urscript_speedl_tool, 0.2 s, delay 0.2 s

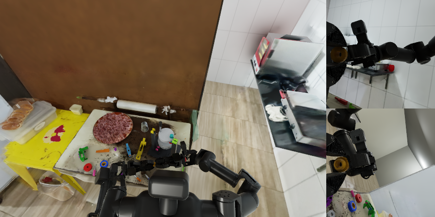R -24 976 422, -98 1 -17, -15 45 88, 27. L -55 977 415, 98 0 19, 4 98 -19, 27. Camera 1207, 1 73 68, 100 -2 0

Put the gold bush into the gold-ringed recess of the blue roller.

speedl(in_tool([0.000, 0.000, -0.021, 0.00, 0.00, 0.00]), a=5) # right
rq_move(177) # right
speedl(in_tool([0.000, 0.000, 0.000, 0.00, 0.00, 0.00]), a=5) # left
rq_move(255) # left
